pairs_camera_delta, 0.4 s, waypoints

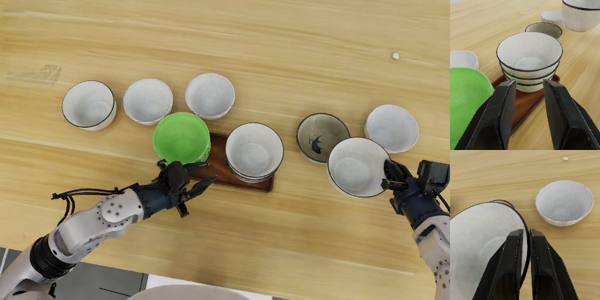R 301 27 575, -5 -63 77, 98 14 17, 6. L -32 41 576, 79 -35 50, 53 80 -28, 24. Camera 693, 0 -32 -95

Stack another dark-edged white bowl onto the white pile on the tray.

R: position x=-152 y=-62 z=-14 rotation rx=+0.6 ry=-7.9 rz=-18.9 grip=-6 | L: rotation rx=+0.0 ry=+0.1 rz=+0.0 grip=+1
